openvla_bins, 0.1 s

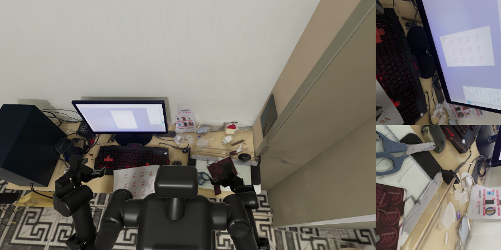R 170 284 1202, -46 -16 87, 82 -46 35, 107. L -471 199 1051, 32 -34 89, 92 35 -19, 107. Camera 1281, 0 -52 -85

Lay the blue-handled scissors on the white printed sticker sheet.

115 131 131 125 126 115 255 128 128 128 128 128 128 255
